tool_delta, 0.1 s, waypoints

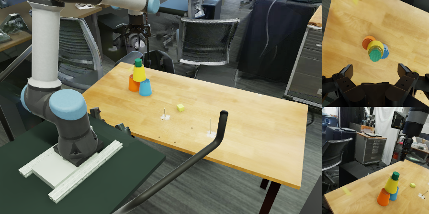R -123 606 1347, 0 100 0, 100 0 -5, 85. Camera 909, 0 61 79, 100 0 0

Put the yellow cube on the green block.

R461604584500500540501
